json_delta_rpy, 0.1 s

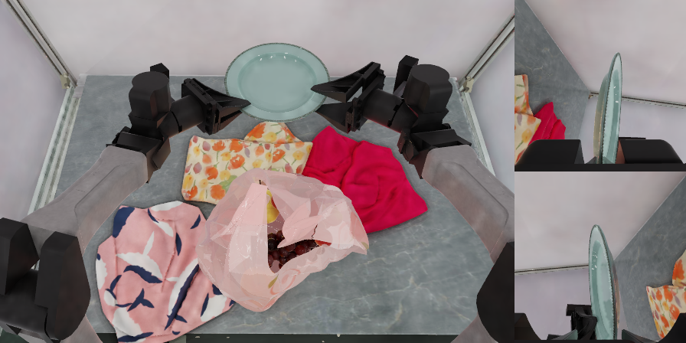R 491 -90 260, 63 74 -24, -16 -17 -97, 50. L 491 54 238, 65 -72 -26, 20 -18 96, 6. Camera 74 25 801, 43 0 -90, 1 -100 0

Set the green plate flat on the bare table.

{"left": {"position": {"x": 0.1, "y": -0.3, "z": 0.3}, "grip": 0.00}}
